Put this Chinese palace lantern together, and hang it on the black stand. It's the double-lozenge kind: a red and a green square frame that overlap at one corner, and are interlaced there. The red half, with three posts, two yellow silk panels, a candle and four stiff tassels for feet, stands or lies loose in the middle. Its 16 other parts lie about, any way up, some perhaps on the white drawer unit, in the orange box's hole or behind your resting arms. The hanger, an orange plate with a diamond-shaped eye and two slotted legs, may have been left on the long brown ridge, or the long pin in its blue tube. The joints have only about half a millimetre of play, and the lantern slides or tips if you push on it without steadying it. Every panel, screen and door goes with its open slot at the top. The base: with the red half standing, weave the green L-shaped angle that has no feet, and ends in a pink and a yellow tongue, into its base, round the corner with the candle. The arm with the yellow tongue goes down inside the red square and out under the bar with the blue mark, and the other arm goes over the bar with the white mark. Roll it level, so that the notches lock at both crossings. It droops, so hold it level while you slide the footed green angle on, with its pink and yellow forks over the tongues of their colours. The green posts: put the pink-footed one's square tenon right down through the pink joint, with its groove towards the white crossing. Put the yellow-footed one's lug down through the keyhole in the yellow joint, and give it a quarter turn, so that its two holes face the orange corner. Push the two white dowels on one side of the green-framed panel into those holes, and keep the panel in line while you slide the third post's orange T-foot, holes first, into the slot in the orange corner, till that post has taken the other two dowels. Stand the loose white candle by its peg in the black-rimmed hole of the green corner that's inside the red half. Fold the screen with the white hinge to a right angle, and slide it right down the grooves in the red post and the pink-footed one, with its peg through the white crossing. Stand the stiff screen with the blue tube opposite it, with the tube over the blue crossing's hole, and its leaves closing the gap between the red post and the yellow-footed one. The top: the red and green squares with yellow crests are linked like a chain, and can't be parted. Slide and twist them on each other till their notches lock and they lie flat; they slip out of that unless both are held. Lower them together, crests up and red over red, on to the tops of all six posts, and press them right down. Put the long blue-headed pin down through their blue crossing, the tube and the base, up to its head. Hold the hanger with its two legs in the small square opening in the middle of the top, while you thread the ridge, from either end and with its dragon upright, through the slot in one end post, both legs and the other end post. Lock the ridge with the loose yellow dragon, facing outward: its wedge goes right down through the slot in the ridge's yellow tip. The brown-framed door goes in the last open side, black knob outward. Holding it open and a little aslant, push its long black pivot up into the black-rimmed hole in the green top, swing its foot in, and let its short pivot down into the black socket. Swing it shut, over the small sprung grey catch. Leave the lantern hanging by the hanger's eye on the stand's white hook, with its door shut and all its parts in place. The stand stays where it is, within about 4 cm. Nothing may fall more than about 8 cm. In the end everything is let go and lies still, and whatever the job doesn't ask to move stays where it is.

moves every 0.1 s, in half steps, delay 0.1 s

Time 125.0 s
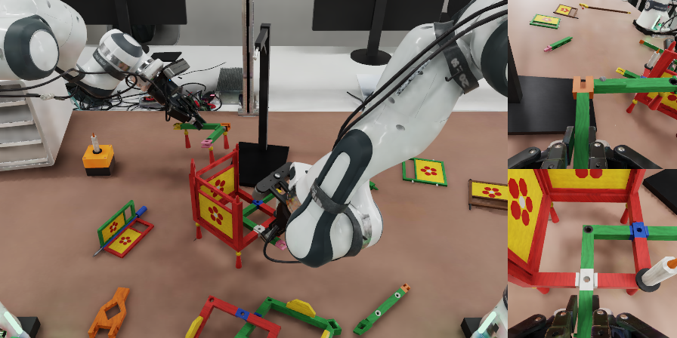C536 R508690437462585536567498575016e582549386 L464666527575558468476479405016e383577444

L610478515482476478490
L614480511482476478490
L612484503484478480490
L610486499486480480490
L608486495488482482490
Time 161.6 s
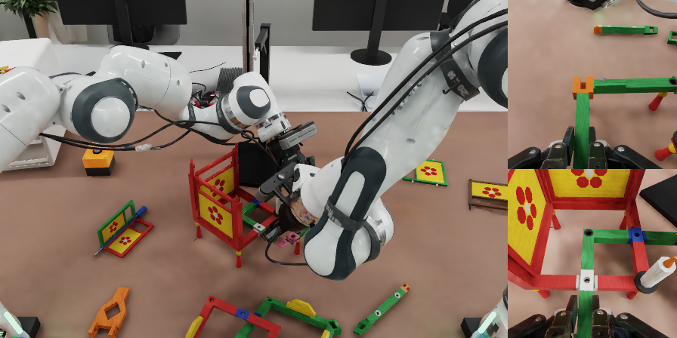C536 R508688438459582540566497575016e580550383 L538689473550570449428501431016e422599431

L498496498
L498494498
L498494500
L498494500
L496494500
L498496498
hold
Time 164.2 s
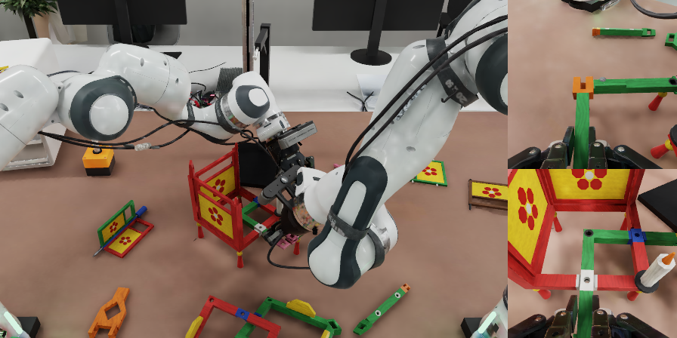C536 R508688437458579544567495574016e579551382 L537688472550569448427500431016e422598431

R494502504
R494500504
R492498504
R492498504
R492498502
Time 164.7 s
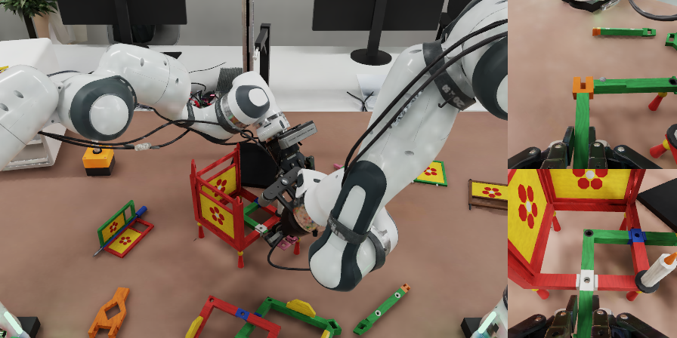C536 R509689437458579544567494574016e578552381 L537688473550569448428501431016e422598431

R494500500
R496500500
hold
hold
hold
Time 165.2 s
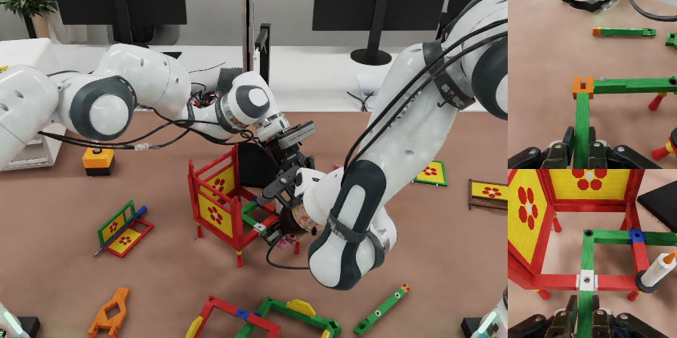C536 R508688437457579544567494574016e578552381 L537688473550569448428501431016e422598431

hold
L498502502
L498504502502502500490
L498504502
L498504502
L498504502
L498504502
L498504502
L498504502
L498502502
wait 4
L496502500
L494502498
L492502496
L490502494
L488500492
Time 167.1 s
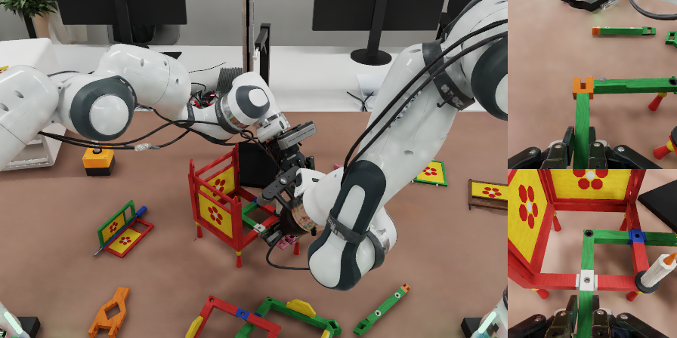C536 R508689437457579544566494575016e578552381 L537688473550570448427502432016e422598431

L486500490
L484498488
L484496486
L482494484
L480494482
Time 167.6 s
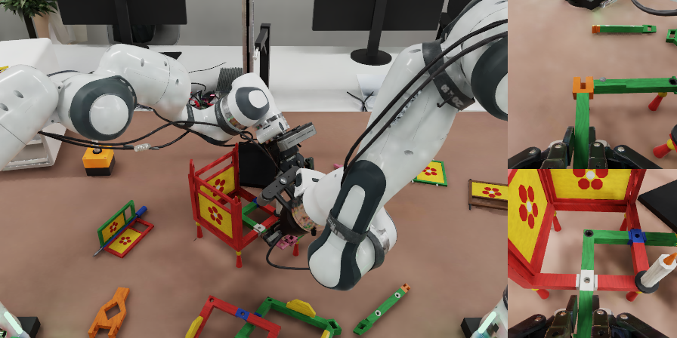C536 R508689437457579544566494575016e578552381 L537689473550570449427502431016e422597431

L480494482
L482494484
L486494486
L488492486
L488492488
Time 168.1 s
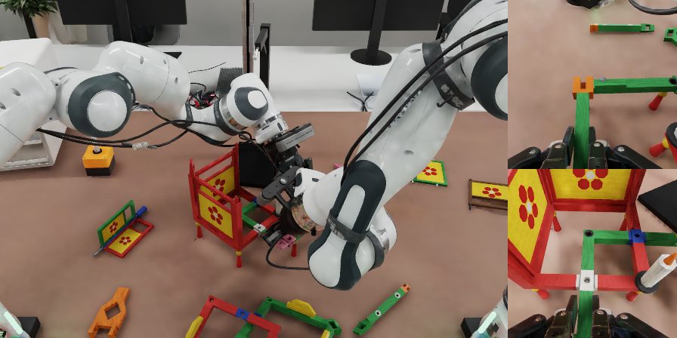C536 R508689437457579544566494575016e578552381 L536689472550570449427502432016e421596431

L488492488
L490492488
L492494488
L494496488
L496498488
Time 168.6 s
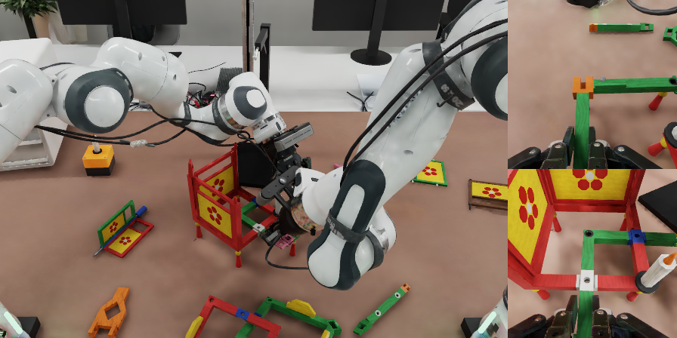C536 R507688437457579544566495575016e578552381 L535689472550571450427502431016e421593431

R506502502 L498498488
R508502502 L500498490
R508502504 L502498492
R508502504 L502498492
R508502504 L502498492
R508500506 L502498492
R508500506 L500498494
R508500506 L500500494
R508500506 L500500494
R506500506 L500500494
R506500506 L500500494
R506500506 L500500494
R506500506 L500500494
R506500506 L500500494
R506500506 L500500494
R506502506 L500500494
R506504506 L500500494
R506506506 L500500494
R506504506 L500500494
R506502506 L500500494
R506500506 L500500496
R506498506 L500500496
R506498506e500498488 L500500496
R506496506e502498486 L500500496
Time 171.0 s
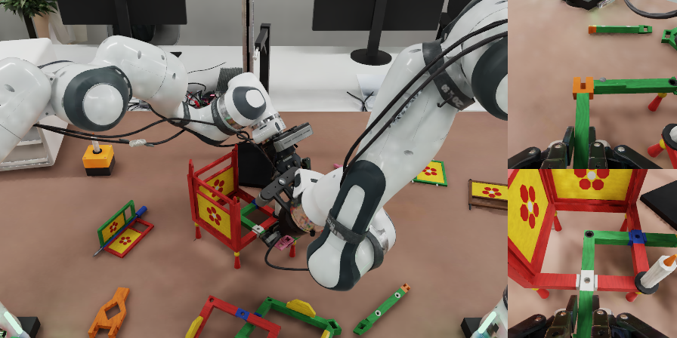C536 R507689436457579543566495575016e578552381 L535688471550570449427502431016e420592430

R506494506 L500500496
R506492506 L500500494
R506494506 L500500496
R506496506 L498500496
R506498506 L498500496
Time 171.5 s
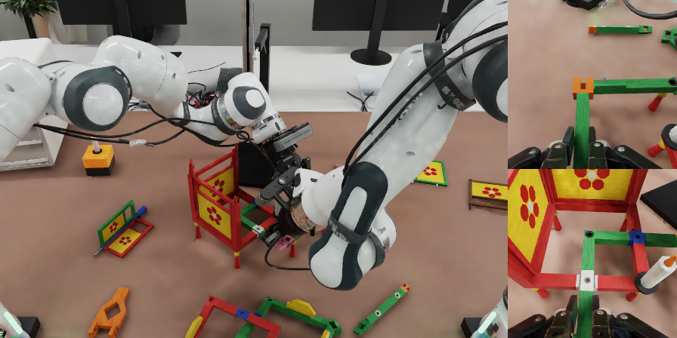C536 R507689437457579543566495575016e578552380 L535688471550570449427502431016e420592430

R506498506 L498500496
R506498506 L498502496
R506498506 L498502496
R506498506 L498502496
R506498506 L498502496
R506498506 L498502496
R506498506 L500502496
R506498506 L500502496
R506498506 L500502496
R506498506 L498502496
R506498506 L498502496
R506498506 L498502496
R506498506 L498502496
R506498506 L498502496
R506498506 L502500498
R506498506 L504500500
R506498506 L508500502
R506498506 L510500506
R504498506 L512500508
R504498504 L514502510
L518506516
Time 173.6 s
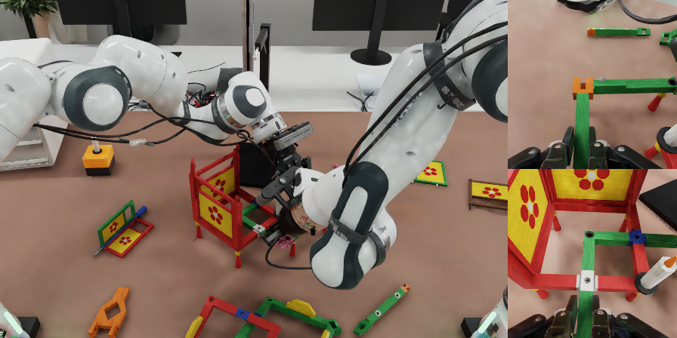C536 R508689437457579543567495575016e578552380 L535687471550570448427502432016e420593431

L518508516
L516510516
L514510516
L514510516
R500500496 L512510516
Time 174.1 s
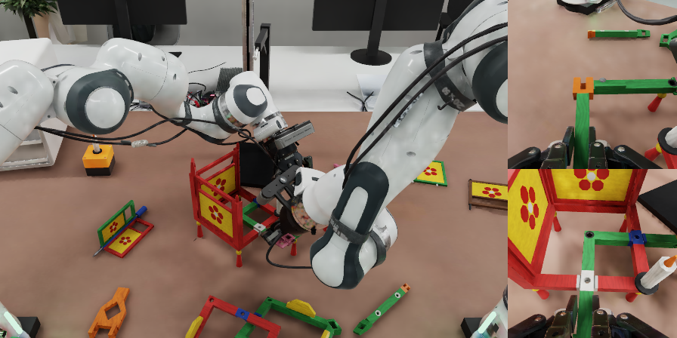C536 R508688438458579544566494574016e578552380 L536687471550569447426502433016e421595431

R500500496 L512510516502496504490
L512508516504496504490
L512504518504498504490
R494498500 L510500518506498502490
R492496500 L508498518506498502490
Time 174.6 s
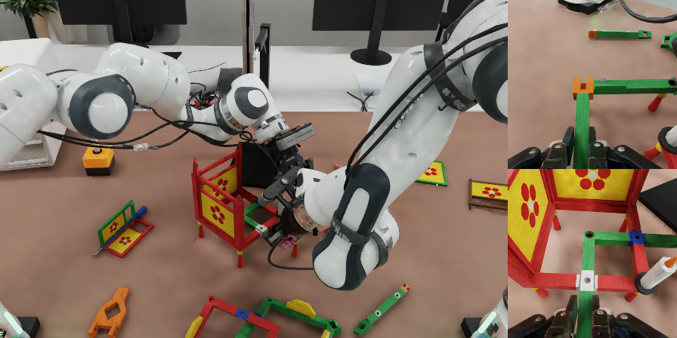C536 R509689437458579544566494575016e578552380 L537688471549568446427499432016e421597431

R490498498 L504496516506498500490
R488498496 L502496514506498500490
R488498494 L502498514
R488498494 L500500512
R488498494 L500500512
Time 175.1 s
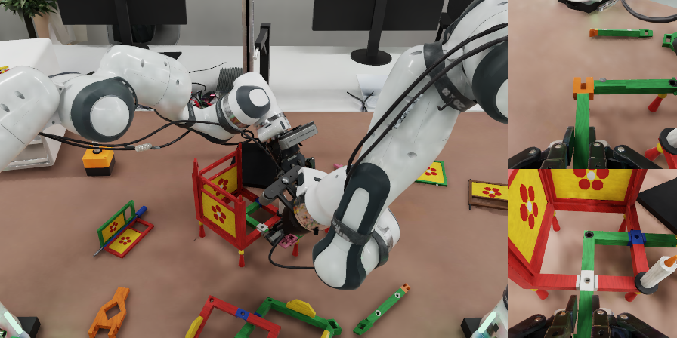C536 R509689438458579544567494574016e578552380 L537688471549569447427500432016e422598431

R488498494 L500500512
R488498494 L500500512
R488498494 L500500512
R492500496
L496500490
R504504500 L496500490
R506504502 L496500490
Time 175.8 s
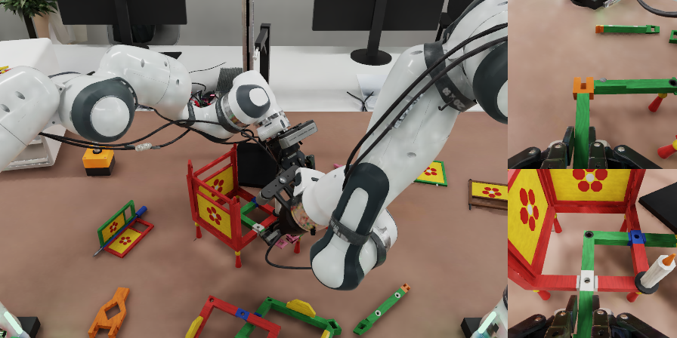C536 R507688437457579544566495575016e578552379 L538688474550570450428502431016e422598431

R506504502 L496500492
R506504502 L494500492
R506504502 L494500494
R506504502 L494500494
R506504502 L494498494
R504504502 L496498496
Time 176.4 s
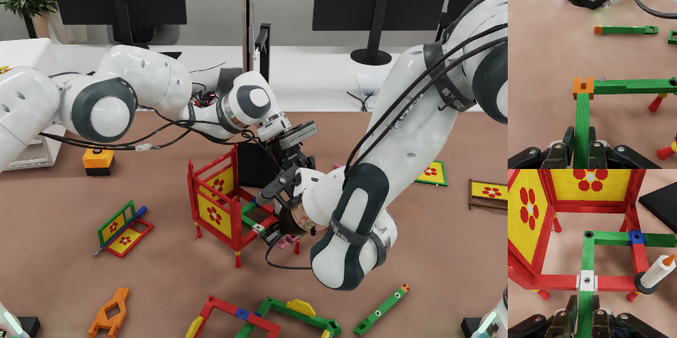C536 R507688437457579544566495575016e577552379 L538688473550570449428501431016e422598431

R504502502 L496498498
L496496500
L498496500
L498496500
L498496500
hold
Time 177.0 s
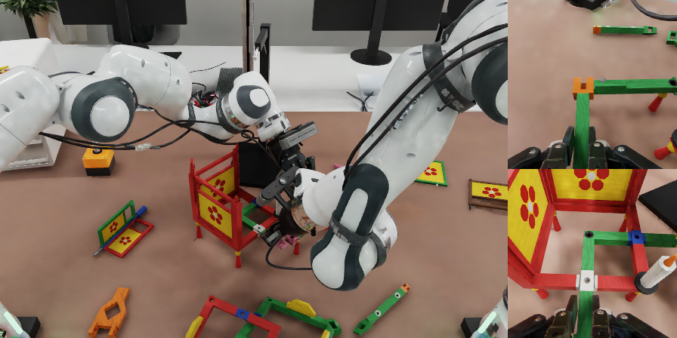C536 R508689437457579544566495575016e577552380 L538688473549570449427501431016e422598431

hold
hold
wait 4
R500496500502500502490
R500496500502500504490
R500496500504500506490
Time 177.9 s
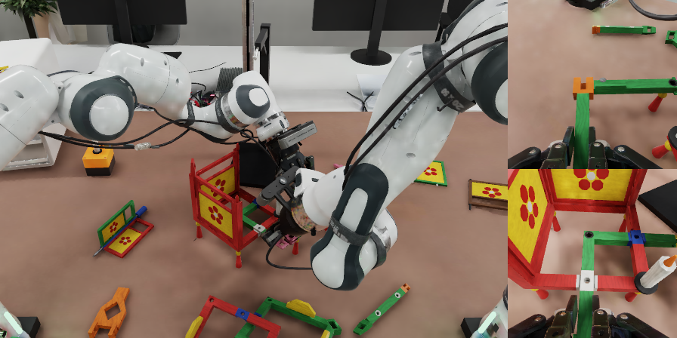C536 R508689437457579544567495574016e577552380 L537688473549570449427501431016e422598431

R500496500504500506490
R500498496504500506490
R500502494
R500502494
R500504496
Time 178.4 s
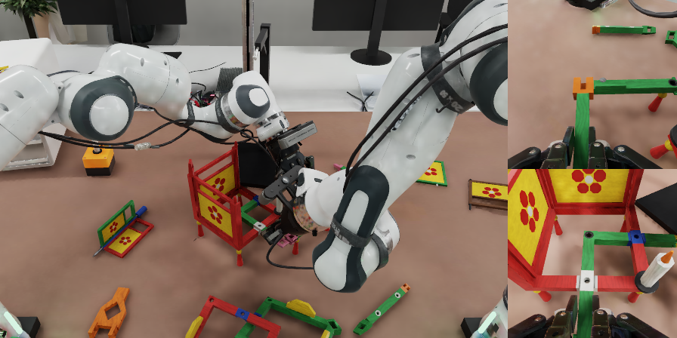C536 R508688438456577546567495574016e577552380 L537688473549570449427501431016e422598431

hold
R496498498
R494494498
R494494498
R494492498
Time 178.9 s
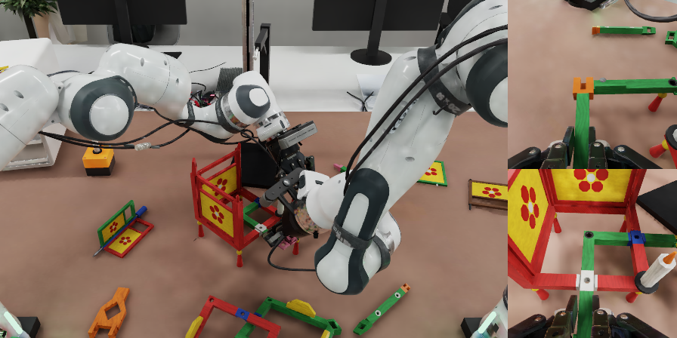C536 R508689438456577545567495574016e576553380 L537688473549570449427501432016e422598431

R494492500
R496492500
R496492502
R496492502
R496494502
R498490502
R498488502502500504490
R498490502
R500490502
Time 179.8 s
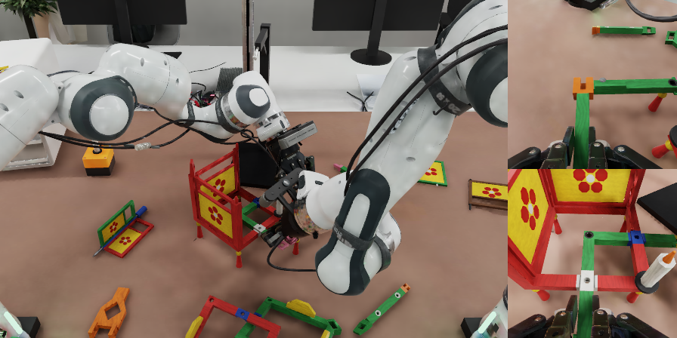C536 R508689437455577545567496574016e576553380 L537688473549570449427501432016e422598431

R500492502
R500492502
R500492504
R500494504
R500494504
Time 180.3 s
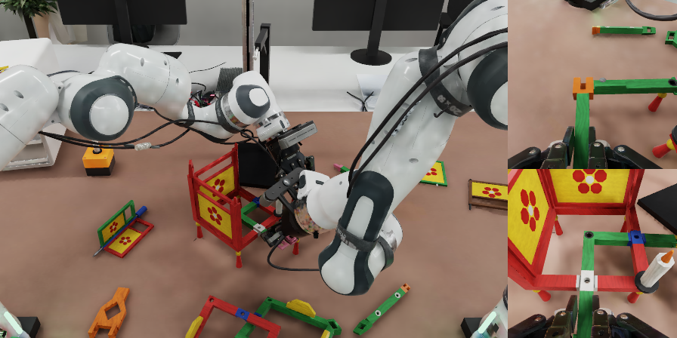C536 R508688437454577545567496574016e576553379 L537688473549570449427501431016e422598431

R500496504
R500496504
R500496504
R500496502
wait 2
R498496500
R498496500
R498496500
R498496500
R498496500
R498496500 L500502500
R498496500 L500502498498500500490
R498496500 L500502496
R498496500 L500504496
R498496502 L500504496
R496496500 L500504498
R496496500 L500504498
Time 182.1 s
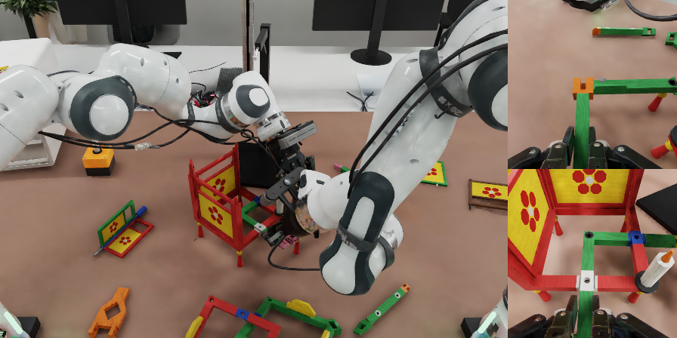C536 R508688437455577546567495574016e576553378 L537688473550570448427501431016e422598431

R498496502 L500504498
R498496502 L500504498
R498496502
R498496502
R498496502
R498496502
R498496502
R498496502
R498496502
R498496502
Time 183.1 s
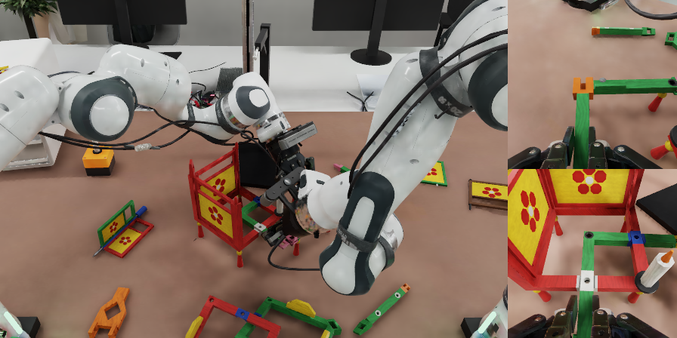C536 R508688437455576546567495574016e576553378 L537688472550570448427500431016e422598431

R498496502
R498496502
R498496502
R498496502
R498496502
R498498502
R498498502
L498498498500502500490
L496496496
L498496498
hold
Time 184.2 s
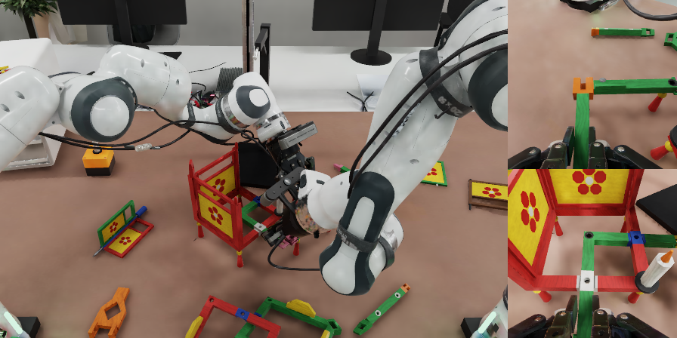C536 R508688437454576546567495574016e576553378 L537688472549569447427500432016e422598431

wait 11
L496500496
L494500494498502500490
L492500494
L490500492
L490500492
L488500490
L486500488
L484500486
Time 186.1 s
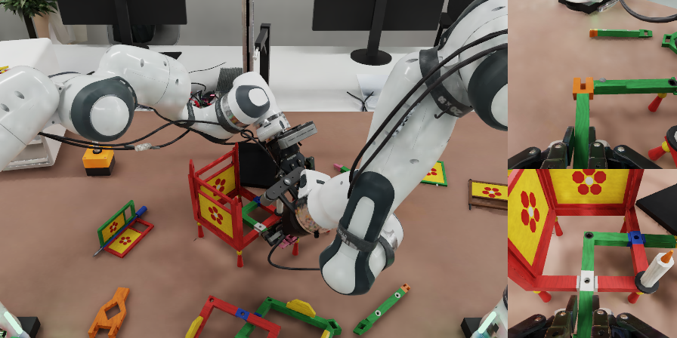C536 R508688437454576546567496574016e576553378 L537688472549569447426500432016e422598431

L484498486
L484498486
L486498488
L490500490
L492500492
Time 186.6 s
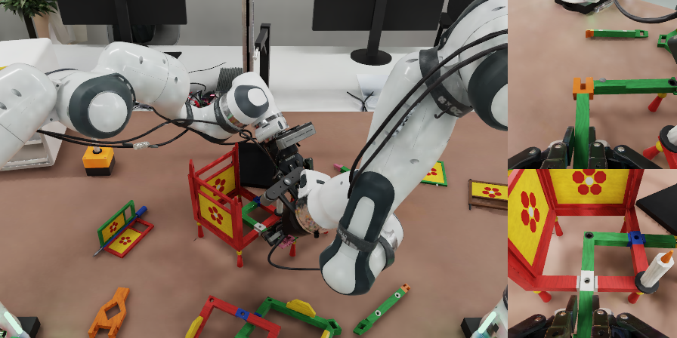C536 R508688437454576546567496574016e576553378 L536688470548569446426499433016e421596431

L494500494
L494500494
L494500494
L494502494
L496502494
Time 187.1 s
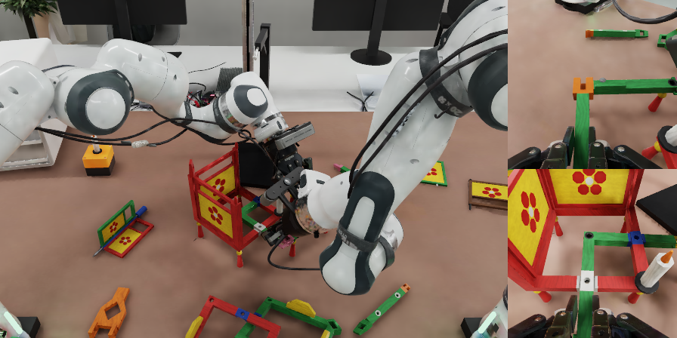C536 R508688437454576546567496574016e576553378 L535687470549569446426500433016e421595431

L498502496
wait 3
L504504502
L504506502
L504506502
L504506502
L504506502
L504506502
L504506502
L504504502
L504504502
L504504502
L504504502
L504504502
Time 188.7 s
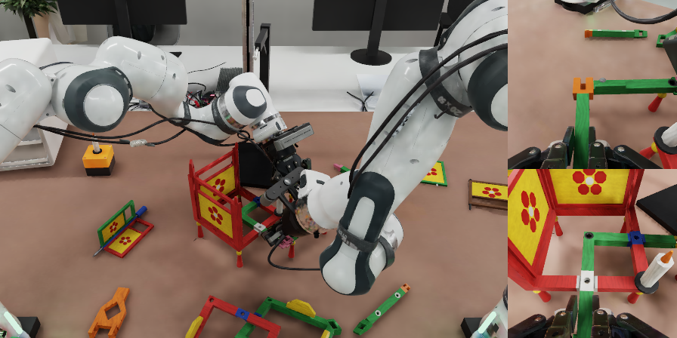C536 R508688437454576546567496574016e576553378 L535688469549569446426500432016e420593431

R498496500 L504502502
R496494500
R496492500
R496492500
R496492500
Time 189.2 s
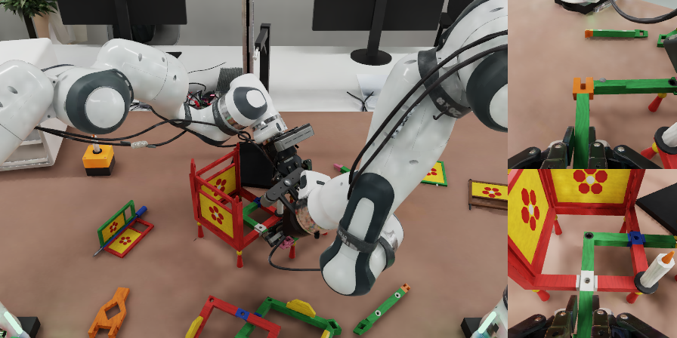C536 R508688437455577546567495574016e576553378 L535688469549568446426500433016e421594431

R494492500
R494492498
R496494498
R496494498
R496496498
R498496498
R498496498
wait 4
L498502502
L496502504
L496502506
L494502508
L494502508
R502502498 L494504508
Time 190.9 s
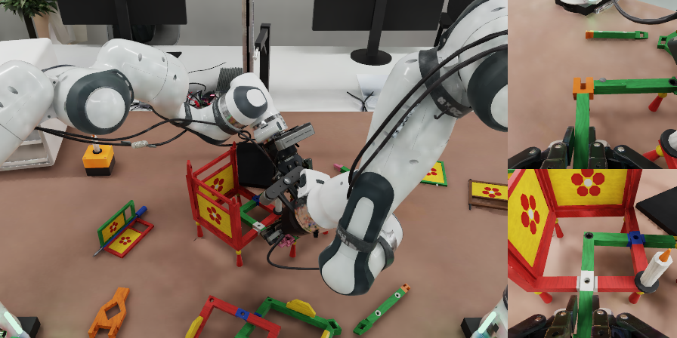C536 R507687438454576546567496574016e576553378 L535688470549568446426500432016e421595431

R504504498 L494504506
R504504498 L494504506
R504504498 L494504506
R504506498 L494504506
R504506498 L494504506
R504506498 L496504504
R504506498 L498502502
R504506498
R504506498
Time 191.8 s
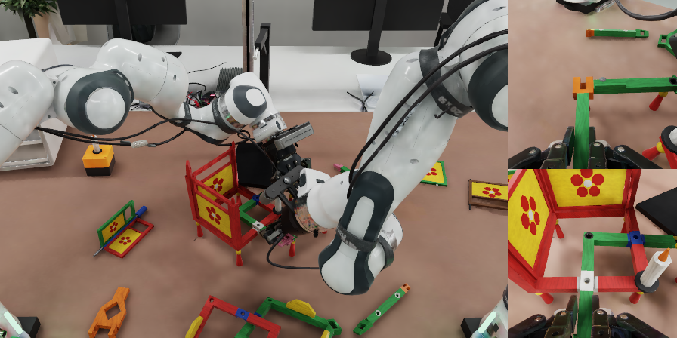C536 R507687438454575546567496574016e576553378 L535688471549569446427499432016e421595431

R504506498
R504506498
R504506498 L496502500
R504506498 L494502500
R504506498 L492500502500498500490
R504506498 L490500502
R504506498 L486500502500496500490
R504506498 L486500500500494500490
R504506498 L484500498500494500490
R504506498 L484498494500492500490
R504506498 L484494492500492498490
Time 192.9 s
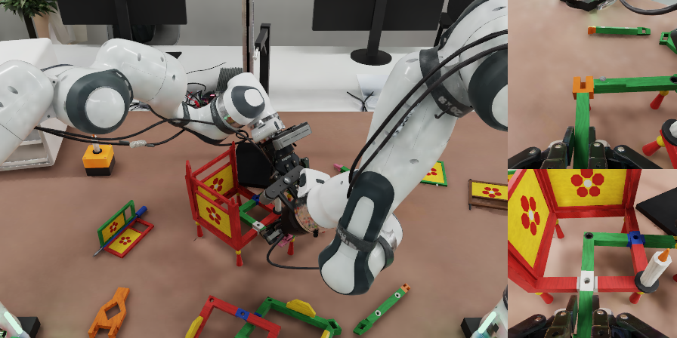C536 R507687438453575546567496574016e576553378 L534689472550569447428499431016e420594431

R504506498 L482490490500492498490
R504506498 L484488486498494498490
R504506498 L486486484
R506506498 L488486482
R506506498 L490486482
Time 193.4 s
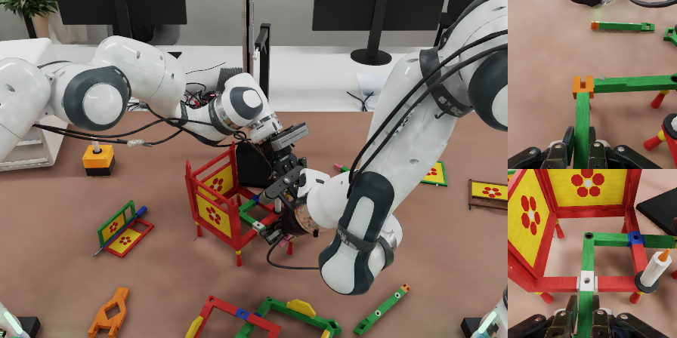C536 R507687438453575546567496574016e576553378 L533690473550570450429500429016e419592431

R506506498 L490486482
R504506498 L490488480496496498490
R504506498 L490494478
R504504500 L492504478
R504504500 L492512480
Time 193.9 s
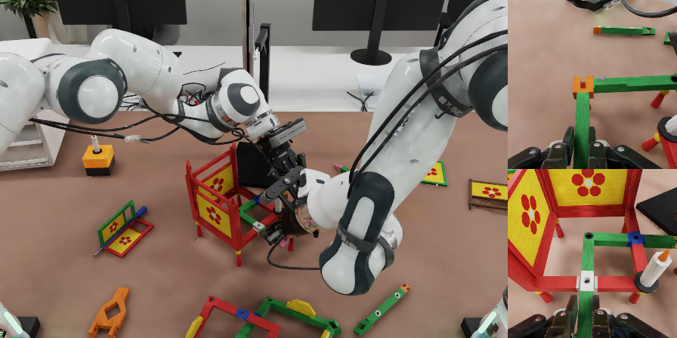C536 R507687437454576546567496574016e576553378 L532686474553570451431502428016e418589431

R504504500 L496514480494502502490
R506504504 L498512484
R506504508 L500508488
R508502510 L500506490
R508502512 L500506490
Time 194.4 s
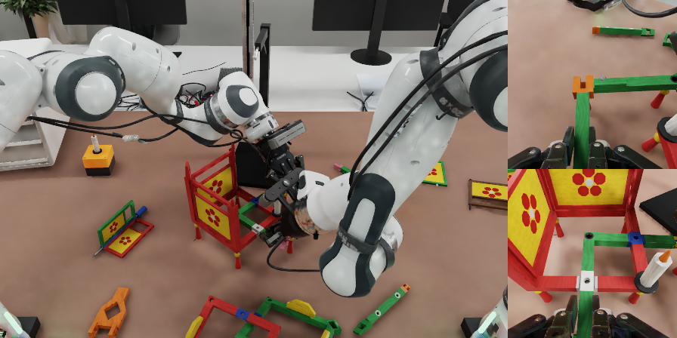C536 R507687436453576546566496575016e576553378 L531687472553569451431501427016e418588431

R508502512 L500506490
R508502512 L500506490
R508502512 L500506490
R508502512 L500506492
R508502512 L500506492
R508502512 L500506492
R508502512 L500506492
R508502512 L500506492
R508502512 L500506492
R508502512 L500506492
R508502512 L500508492
R508502512 L500510492
R508502512 L500512492
R508502512 L500510492
R508502512 L500508492
R508502512 L500506492
R508502512 L500504492
R508502512 L500502492
R508502512 L500500492
R508502512 L500498492
R508502512 L500498492
R506502512 L500500492
R506502512 L500500492
R506502512 L500502492
R506502512 L500504492
R506502512 L500504492
R506502512 L500504492
R506502512 L500504492
R506502512 L500504492
R506502512 L500504492
R506502512 L500504492
R506502512 L500504492
R506502512 L500504492
R506502512 L500504492
R506502512 L500504492
R506502512 L500504492
R506502512 L500504492
R506502512 L500504492
R506502512 L504504492498506500490
R506502512 L508504490498508500490
R506502512 L512504490498510500490
R506502512 L516506488498512500490
R506502512 L518506488498512502490
R506502512 L520506488498514502490
R506502512 L520506488498514504490
R506502510 L520510498502512504490
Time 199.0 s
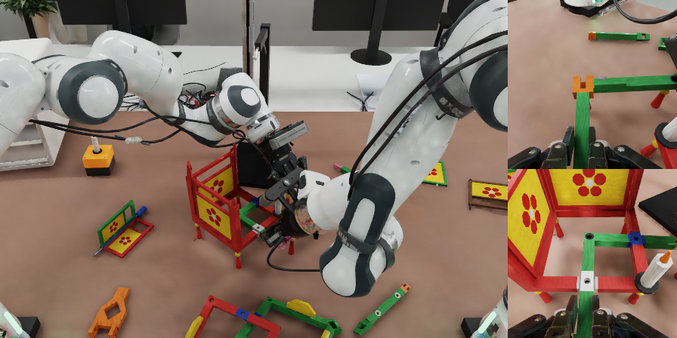C536 R507687436453576546567496574016e576553378 L533687470552567447429501430016e419590431

R504502508 L514512504504510506490
R500504498 L512512518506504506490
R490504484 L510510528508502506490
R488504482 L506510528508500506490
R488504482 L506510528510500506490
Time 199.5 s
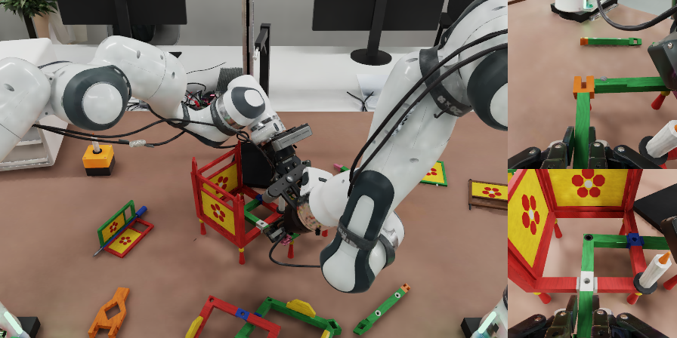C536 R509687440455576547568495573016e576553378 L534687467550565443425499434016e420593431

R488504484 L506510530510500506490
R490504486 L508508532510500504490
R490502488 L510506534510498502490
R490502490 L510502536510498500490
R490500490 L508500536510496500490
